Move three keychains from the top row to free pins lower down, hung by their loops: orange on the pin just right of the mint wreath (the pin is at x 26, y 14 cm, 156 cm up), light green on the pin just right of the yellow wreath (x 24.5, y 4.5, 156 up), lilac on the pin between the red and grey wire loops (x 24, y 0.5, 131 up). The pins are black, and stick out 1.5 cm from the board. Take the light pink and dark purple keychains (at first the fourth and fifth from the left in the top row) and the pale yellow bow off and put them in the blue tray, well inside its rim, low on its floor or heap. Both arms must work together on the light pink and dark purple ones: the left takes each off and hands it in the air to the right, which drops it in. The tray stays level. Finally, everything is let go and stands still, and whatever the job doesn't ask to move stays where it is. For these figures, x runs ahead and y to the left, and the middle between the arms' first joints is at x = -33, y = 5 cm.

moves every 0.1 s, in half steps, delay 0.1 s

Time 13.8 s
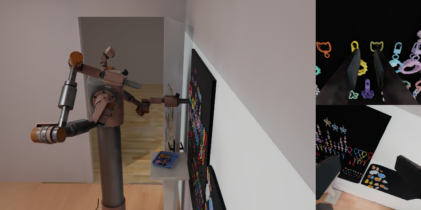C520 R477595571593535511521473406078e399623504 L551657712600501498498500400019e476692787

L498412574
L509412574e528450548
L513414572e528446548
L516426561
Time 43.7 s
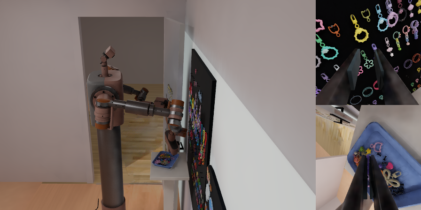C520 R521746682500582558534554423002e519638570 L533677720594500467470542414019e470682826

R500526498 Le488516498
R500508500 Le490516499
hold
hold
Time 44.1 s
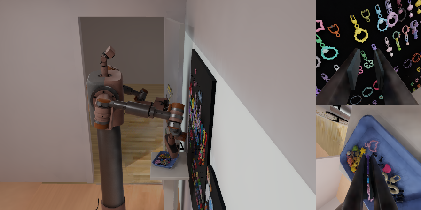C520 R521749682500582558534554423002e519641571 L532677720594500467470541414019e469684826

hold
R500516498
R500532498
R500536498
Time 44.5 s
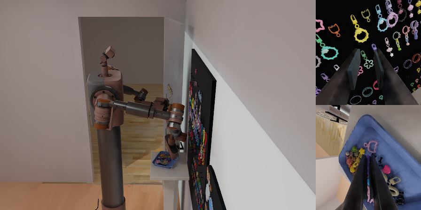C520 R521752682500582558534554423002e519643572 L532677720594500467470541414019e469684826

R500530498
R498516500
R498506500
hold
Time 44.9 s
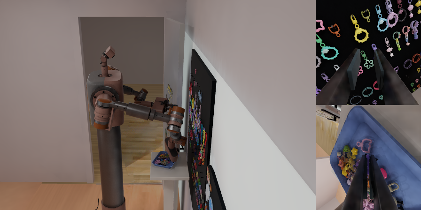C520 R521756682500582558535554423002e518646572 L532677720594500467470541414019e469684826

hold
hold
R500500500500500500523
R500500500500500500523
R500500500500500500509
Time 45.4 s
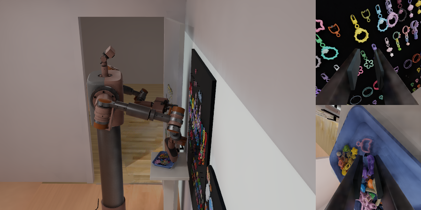C520 R521756682500582558535554423024e518646572 L532677720594500467470541414019e469684826

hold
hold
hold
R501486496
R501472490
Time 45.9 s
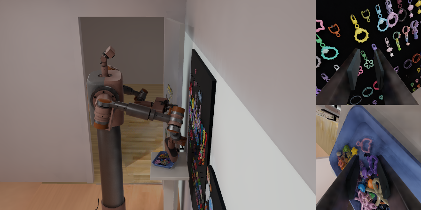C520 R520755681500582558535554423024e518644571 L532677720594500467470541414019e469684826

R499442476
R501418464
R502404456
R502398454
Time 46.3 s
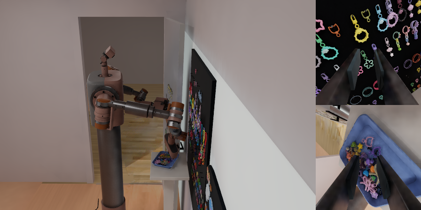C520 R520741675500582557535554423024e517635564 L532677720594500467470541414019e469684826

R503420462
R503442474
R502472488
R501492496
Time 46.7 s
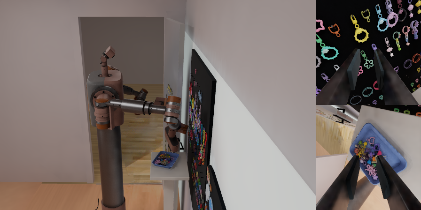C520 R521729669500582557535554423024e514627556 L532677720594500467470541414019e469684826

hold
hold
hold
hold
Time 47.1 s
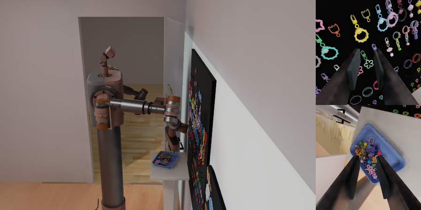C520 R521729669500582557535554423024e513627555 L532677720594500467470541414019e469684826

hold
hold
hold
hold
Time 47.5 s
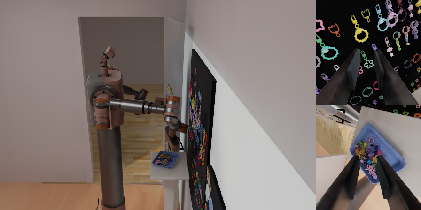C520 R521729669500582557535554423024e513627555 L532677720594500467470541414019e469684826

hold
hold
hold
hold
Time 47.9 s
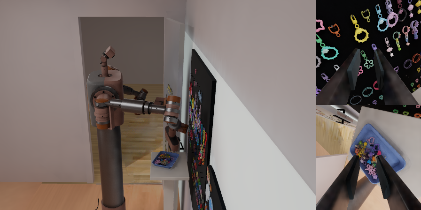C520 R521729669500582557535554423024e513627555 L532677720594500467470541414019e469684826

done
